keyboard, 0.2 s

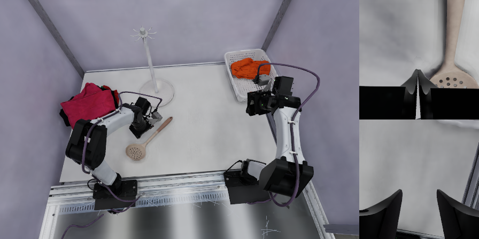R 327 733 458, -17 78 60, 97 1 25, 50. L -225 897 398, 3 99 10, 66 5 -75, 0. Camera 932, -1 87 48, 100 1 0

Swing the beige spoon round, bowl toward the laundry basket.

L> a15 f1 s6
